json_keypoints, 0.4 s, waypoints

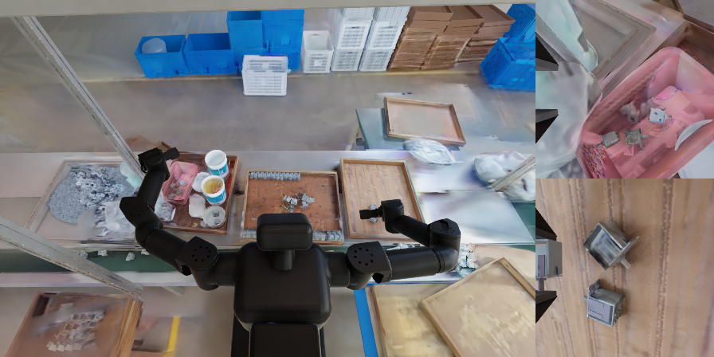R 390 -564 57, 34 -33 -88, 94 7 34, 47. L 535 629 229, 20 34 -92, -75 -55 -37, 38. Camera -198 20 1274, 56 3 -83, 1 -100 -2
{"right": {"points": [349.6, -524.2, 163.0, 358.8, -566.2, 46.0, 421.8, -561.5, 68.5]}, "left": {"points": [510.7, 587.8, 339.0, 513.8, 612.8, 218.2, 556.7, 644.6, 239.6]}}

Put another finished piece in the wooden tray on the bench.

{"right": {"points": [348.8, -523.8, 143.0, 361.4, -565.5, 27.4, 416.4, -561.6, 46.8]}, "left": {"points": [510.7, 587.9, 338.9, 513.5, 612.6, 218.0, 556.9, 644.8, 239.6]}}
